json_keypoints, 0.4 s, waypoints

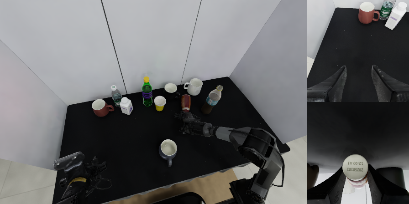R 437 -167 27, 66 -28 -69, 39 92 -1, 37. L 235 345 207, 66 11 -75, 15 -99 0, 45. Camera 85 127 758, 55 -13 -82, -23 -97 0
{"right": {"points": [357.6, -133.6, 110.0, 426.3, -193.7, 27.1, 448.3, -141.3, 26.8]}, "left": {"points": [156.2, 332.3, 296.2, 240.1, 312.6, 206.6, 230.0, 377.2, 206.8]}}

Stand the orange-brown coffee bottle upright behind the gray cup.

{"right": {"points": [361.7, -134.5, 134.2, 438.2, -177.8, 52.0, 446.1, -159.5, 52.0]}, "left": {"points": [157.8, 333.1, 298.0, 240.8, 312.4, 207.5, 230.8, 377.6, 207.5]}}
